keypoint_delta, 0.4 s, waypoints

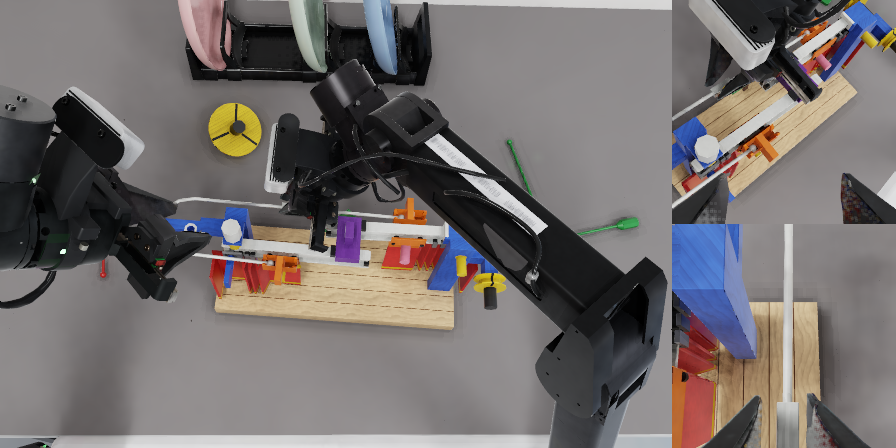R -28 683 344, -55 83 4, 8 0 100, 19. L -113 487 221, 59 72 36, 68 -21 -70, 44. Camera 853, 4 91 42, 100 -4 0

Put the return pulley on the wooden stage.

R507490499501500500501500500 L507507522504495504490507498
